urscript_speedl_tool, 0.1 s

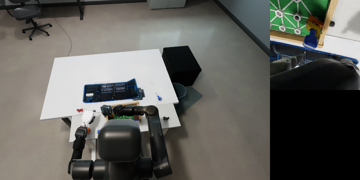R -214 1085 544, -3 88 46, -95 12 -30, 51, tips -34 80 169, -36 150 180, -33 94 115, -52 94 112, -70 99 108. L -324 1119 519, 25 80 55, 10 -59 80, 35, tips 3 89 164, 5 146 178, 14 99 111, 32 102 111, 50 107 111. Camera 1237, 1 82 57, 100 -2 0

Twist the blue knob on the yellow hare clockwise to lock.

speedl(in_tool([0.031, 0.001, 0.019, -0.85, -0.11, -0.65]), a=5) # right
rq_move(88) # right
set_thumb([0.000, 0.000, 0.000]) # right
set_index([0.000, 0.000, 0.000]) # right
set_middle([0.000, 0.000, 0.000]) # right
set_ring([0.000, 0.000, 0.000]) # right
set_little([0.000, 0.000, 0.000]) # right
speedl(in_tool([-0.052, 0.044, 0.085, 0.51, -0.88, -0.21]), a=5) # left
rq_move(137) # left
set_thumb([0.000, 0.000, 0.000]) # left
set_index([0.000, 0.000, 0.000]) # left
set_middle([0.000, 0.000, 0.000]) # left
set_ring([0.000, 0.000, 0.000]) # left
set_little([0.000, 0.000, 0.000]) # left
